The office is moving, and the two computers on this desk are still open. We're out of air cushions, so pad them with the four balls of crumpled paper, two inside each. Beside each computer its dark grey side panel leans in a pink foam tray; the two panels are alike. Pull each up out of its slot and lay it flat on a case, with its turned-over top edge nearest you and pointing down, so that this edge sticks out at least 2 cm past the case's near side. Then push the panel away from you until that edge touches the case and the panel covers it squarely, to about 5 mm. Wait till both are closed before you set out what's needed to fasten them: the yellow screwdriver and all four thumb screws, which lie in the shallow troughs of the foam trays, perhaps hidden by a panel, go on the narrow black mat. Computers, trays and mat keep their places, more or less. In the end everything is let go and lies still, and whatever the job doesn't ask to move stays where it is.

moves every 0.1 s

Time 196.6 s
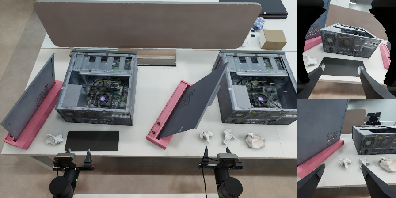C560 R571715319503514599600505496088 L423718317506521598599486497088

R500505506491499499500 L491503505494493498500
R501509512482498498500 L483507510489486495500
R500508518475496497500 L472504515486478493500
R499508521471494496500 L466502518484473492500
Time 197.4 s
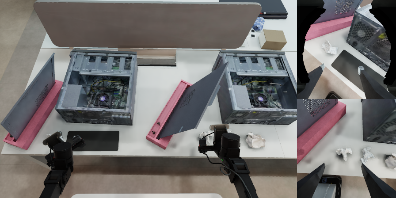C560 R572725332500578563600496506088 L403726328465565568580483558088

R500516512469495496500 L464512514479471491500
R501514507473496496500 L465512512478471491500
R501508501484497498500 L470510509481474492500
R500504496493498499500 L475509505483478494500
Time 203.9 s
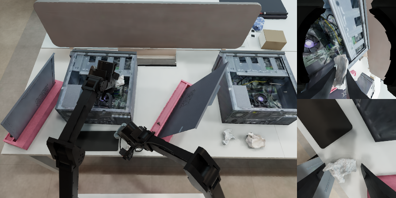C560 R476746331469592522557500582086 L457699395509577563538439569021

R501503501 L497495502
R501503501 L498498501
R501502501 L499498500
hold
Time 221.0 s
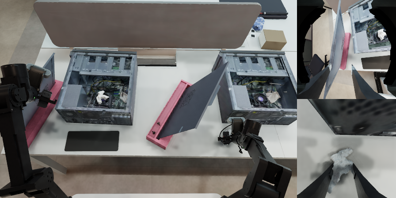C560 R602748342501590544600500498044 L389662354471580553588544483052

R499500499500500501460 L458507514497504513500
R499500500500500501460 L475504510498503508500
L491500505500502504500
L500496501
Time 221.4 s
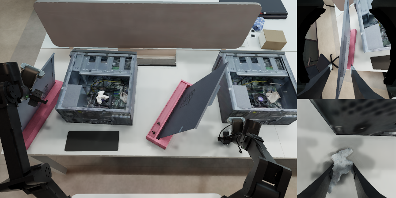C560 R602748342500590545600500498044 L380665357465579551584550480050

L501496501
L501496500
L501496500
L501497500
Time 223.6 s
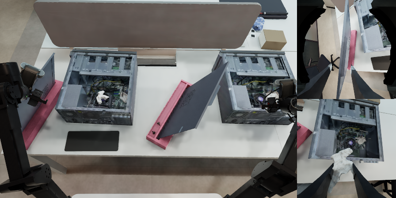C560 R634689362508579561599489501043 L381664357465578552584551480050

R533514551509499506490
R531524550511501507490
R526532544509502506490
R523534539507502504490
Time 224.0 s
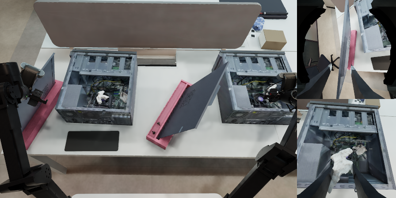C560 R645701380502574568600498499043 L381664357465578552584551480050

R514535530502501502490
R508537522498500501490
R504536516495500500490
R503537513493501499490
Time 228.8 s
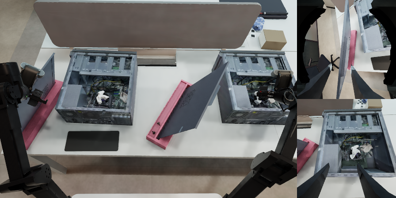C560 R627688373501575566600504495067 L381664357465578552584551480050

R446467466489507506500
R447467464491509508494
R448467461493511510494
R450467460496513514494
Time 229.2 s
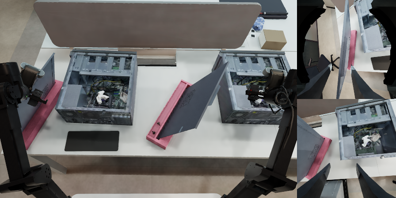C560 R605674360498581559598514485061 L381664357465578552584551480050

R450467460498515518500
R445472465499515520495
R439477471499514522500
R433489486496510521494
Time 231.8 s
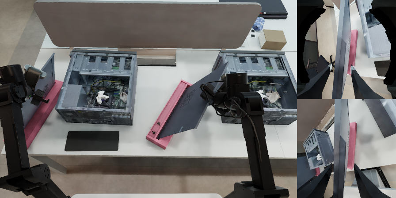C560 R555677357475581553577550460045 L376675364465578551584551480043

R498500507502501500460 L496505506500500500460
R500497503502500500463 L499500502501500500465
R499498501501500501482 L499499501501500500483
hold
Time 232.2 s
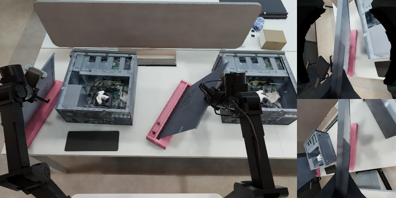C560 R555677358475580554577550460004 L376676365466579551584550479004

L498499501
L498499501
L498499501
L498499501
L499499501
hold
hold
L499499501
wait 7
R503488498 L503488499
R507478496501500500497 L507477498
R509470493 L510469495
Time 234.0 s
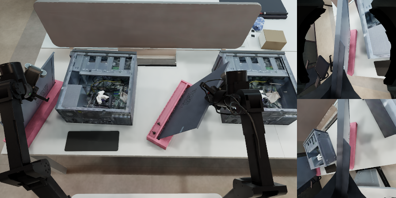C560 R556675357475582552576550459004 L376674365466580550584549478004

R511465492504500500497 L513464492503500501497
R510468498506502502497 L511465493504503505497
R508471501508504505497 L509469495505506509497
R507473504511507509497 L506472497506508513497
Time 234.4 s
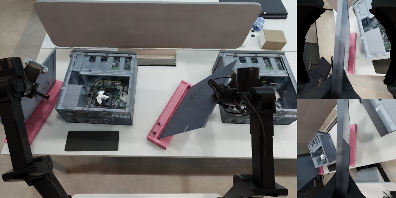C560 R559668355474581553573553456004 L381666364466578553581552475004

R508473506514509511497 L505469498508510516497
R511471507518510512497 L505465499511512517497
R510469510520509513497 L506465501513512518497
R511470511521508514497 L508469501514512517497
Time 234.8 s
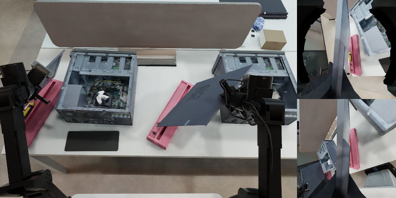C560 R566666354475572564558564450004 L384662363464569562568565467004

R512471511521507513497 L510471501515512516497
R517472511522507512497 L513472502516513515497
R520472510523507511497 L515471503517514515497
R523473510524508510497 L518472503517515514497
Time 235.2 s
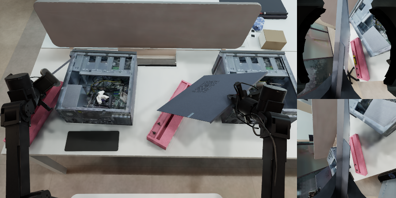C560 R576667354478561576540577450004 L389663362466559573552577463004

R525473510525507508497 L519473503518515514497
R527474509525507507497 L521475503519515513497
R529474508526507506497 L522476503520515512497
R531475508526507505497 L523477502521515512497
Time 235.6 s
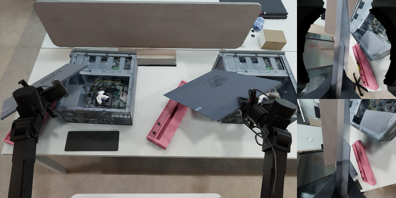C560 R587671355482546587522588458004 L395667360472547584536586464004

R538476508526509502497 L525477502522516511497
R547479507526513499497 L531478503522518510497
R552482506525516498497 L538479504523521509497
R555485505524518497497 L543482503523524508497
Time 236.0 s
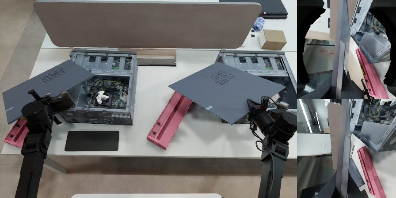C560 R599676356488528595509596473004 L400673359477533592523593472004

R556487503523518497497 L545484503523526507497
R557490503523519496497 L547486502522527506497
R561493501522522496497 L551488501522529506497
R554493500523519495497 L554491500522531506497
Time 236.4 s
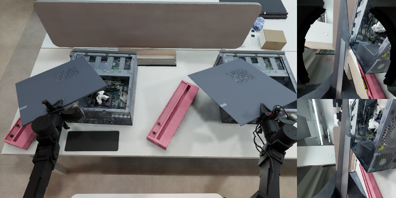C560 R619687356511514598501599486004 L411682358498520598514597480004

R543492500523514495497 L545490498524526506497
R538494500523513494497 L534491497524521506497
R536493500524514492497 L530493497524519506497
R535493498523516492497 L529494496525519505497
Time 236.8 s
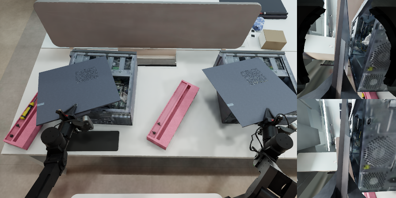C560 R631699358524501597498600500004 L421693358518506598509599492004

R535492496522517492497 L531496495525521504497
R525480494518513492497 L532497494524522503497
R515469493515509492497 L532498492523523503497
R509464494513506492497 L525487492519517503497
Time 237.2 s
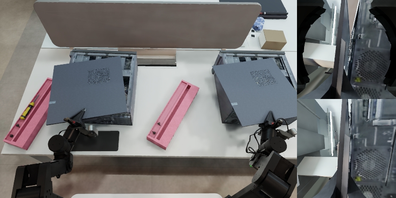C560 R638705357534494594499600507004 L427703357535492593508600505004

R505465496512504492497 L517477492515511503497
R503466497511503492496 L511473495512506503497
R503466497511503492496 L505474497512503503497
R502468497511502493496 L502475498511501503497
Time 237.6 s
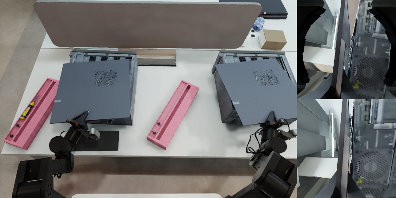C560 R639703357537491593501600509004 L431703356542490590509599506004

R500471498509501493496 L502475498511501503497
R499477499507500494496 L502477499511501503497
R499486499504500496496 L502482499509501502497
R499494500 L502490499505501502497
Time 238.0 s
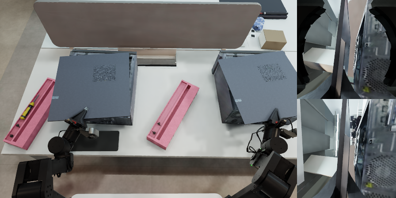C560 R639697357536483591506598516004 L431697356543482588507598516004

hold
L500503501
L499503501
hold
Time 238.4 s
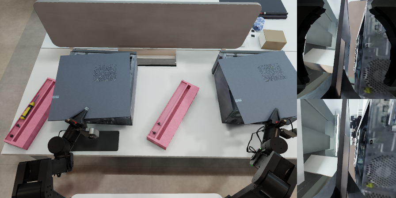C560 R639696357536483591506598516004 L431697356544483588507598516004

hold
hold
R501502500500503501496 L500505501499502500497
R501505500499506501496 L500509501498504501497
R502508500498508501496 L501512501497506501497
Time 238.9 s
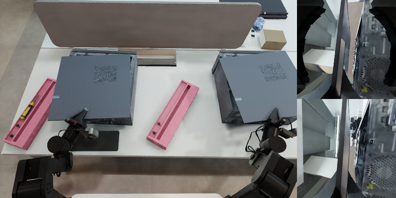C560 R639697357540482590507598516004 L431699356546485587507599514004

R503511499497508501496 L502512500497508502497
R503512499497508502496 L503513500496507502497
R502514500497508503496 L502515499496505502497
R501518500495507503496 L501518500495503502497
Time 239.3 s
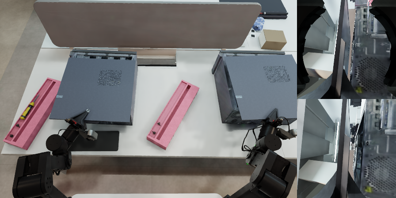C560 R640698357549484586507599514004 L431703356553489584505599510004

R501522501494505503496 L500520501494501502497
R500526501493503504496 L500519501494500502497
R499526500493501504496 L501520500494500503497
R499525500493499504496 L500519500493500501497
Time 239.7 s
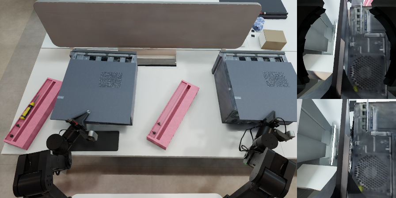C560 R640704357554491584505600508004 L431706357553492584502600509004

R499523501493499503496 L500518500493500500497
R498519501495499503540 L500516500493500499540
R498519501495499503540 L501515499493501499540
R498524502493499504534 L501518499491501497535
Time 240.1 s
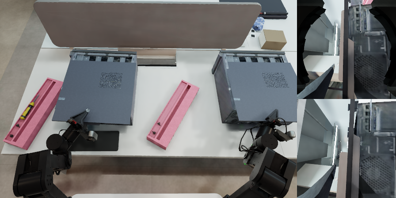C560 R640702357554487583506599511040 L431705357553490584498599513040

R499528502491499505515 L500519500490501497515
R498528502491498505500 L501522499488501496505
R498528502491498504500 L501522499489501497500
R498524502492498504500 L501516499492501498500
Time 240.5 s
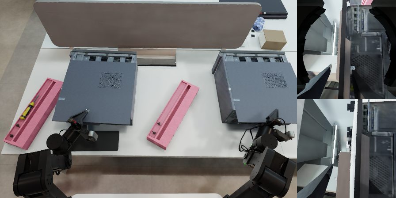C560 R640704357553488584505599510050 L431708357553494585500600507050

R498522501492499504500 L501509499495501499500
R499521501493500504500 L501505499497500499500
R500516500495500503500 L501502499
R500510499497500501500
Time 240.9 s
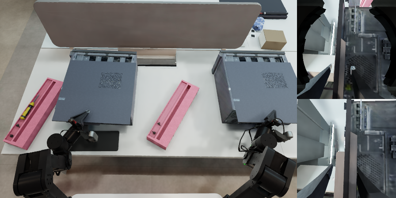C560 R640708357553494585503600505050 L431710357553496585502600503050

R500505499
R500502500
hold
hold
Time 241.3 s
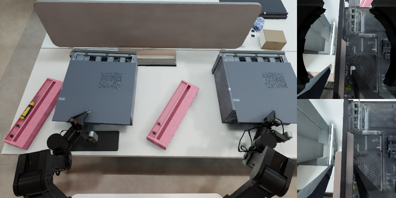C560 R640709357553495585503600504050 L431710357553496585502600503050

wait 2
R492501487 L491501488
R483502475 L483501475
R479498468 L479499467
R479495467 L481498466
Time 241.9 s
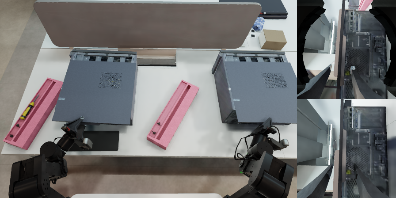C560 R633711348553497585502600502050 L425710347552497586502600502050

R482494469500499496500 L483498468499501498500
R484493471498498493500 L486497470498500495500
R493491481494494485500 L496495481493496486500
R501489491489490478500 L504492490489492479500
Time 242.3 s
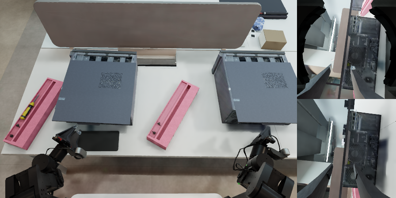C560 R630709338548496587514599497050 L421708337548496587513599498050

R505487496485487471500 L505490496485488471500
R505488497482486468500 L504493497481486467500
R505490496481485466500 L504494497479485465505
R505491496481485466500 L504497497478485464505
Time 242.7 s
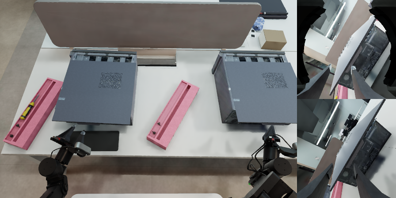C560 R633704336531498595553583484050 L425702335532497595552584485053

R505492496481485467506 L504500497477485464500
R505492495480485467506 L504499498477485465500
R505493494480485467500 L503497497478484465500
R505494494480485467500 L504498496478484465500
